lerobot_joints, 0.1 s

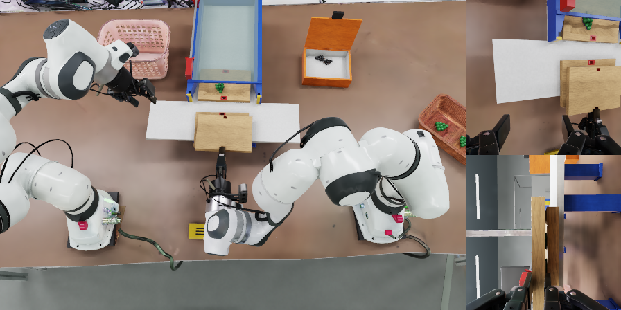R joints 89 45 15 -104 -82 76 -120, 158 40 157, 100 -5 -3, -3 0 -100, 16. L joints -24 -46 -10 -156 -28 118 -14, 265 277 332, -2 -35 -94, -5 -94 35, 66. Camera -304 -4 1267, 38 1 -93, -2 -100 -1
{"right_j1.pos": 89.1, "right_j2.pos": 44.8, "right_j3.pos": 14.7, "right_j4.pos": -104.1, "right_j5.pos": -82.2, "right_j6.pos": 76.4, "right_j7.pos": -119.5, "right_grip.pos": 19, "left_j1.pos": -23.8, "left_j2.pos": -46.5, "left_j3.pos": -9.7, "left_j4.pos": -156.1, "left_j5.pos": -27.9, "left_j6.pos": 117.6, "left_j7.pos": -14.5, "left_grip.pos": 75}

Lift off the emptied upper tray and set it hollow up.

{"right_j1.pos": 90.2, "right_j2.pos": 45.4, "right_j3.pos": 14.9, "right_j4.pos": -103.0, "right_j5.pos": -81.3, "right_j6.pos": 75.8, "right_j7.pos": -119.6, "right_grip.pos": 0, "left_j1.pos": -23.8, "left_j2.pos": -46.5, "left_j3.pos": -9.7, "left_j4.pos": -156.1, "left_j5.pos": -27.9, "left_j6.pos": 117.6, "left_j7.pos": -14.5, "left_grip.pos": 75}
